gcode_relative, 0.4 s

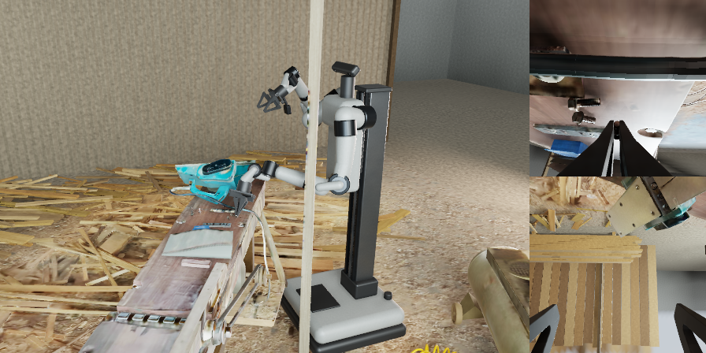R 282 -252 372, 80 0 -60, -1 100 -2, 89. L 512 97 22, 38 35 -86, -82 55 -14, 4. Camera 982 1775 818, -31 -89 -34, -94 33 0

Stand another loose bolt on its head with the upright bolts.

T2 G91 G1 X15.6 Y-2.9 Z15.3 A-10.8 B-0.2 C4.5 S0.0
